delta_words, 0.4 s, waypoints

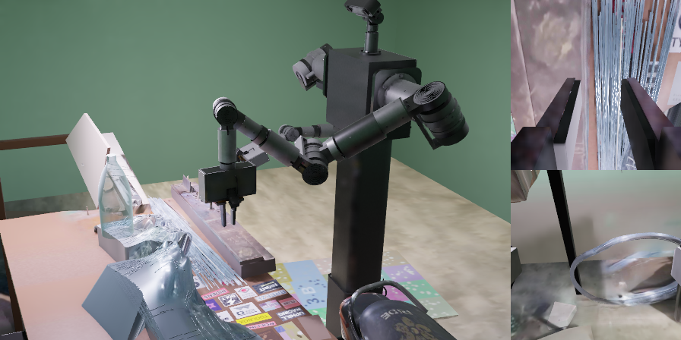R -112 816 2251, -87 37 -32, -33 3 94, 80. L -74 703 1518, 0 100 0, -89 0 -45, 20. Camera 857, 0 34 94, 100 0 0

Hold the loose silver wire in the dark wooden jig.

R tipaway 0 close 1 L left 79 down 69 away 76 ccw 1 close 1
